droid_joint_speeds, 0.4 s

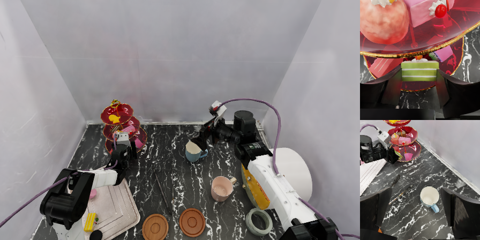R joints 12 88 81 -9 -40 -10, 424 -114 311, 60 77 -22, 79 -62 -1, 94. L joints -11 113 55 37 -18 -7, 512 250 57, 93 12 -34, 13 -99 0, 55. Camera -52 -33 857, 70 0 -71, 0 -100 0

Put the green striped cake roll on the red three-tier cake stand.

[0.00, 0.00, 0.00, 0.00, 0.00, 0.00, 0.00, 0.00, 0.00, -0.01, -0.09, 0.02, 0.04, 0.12]
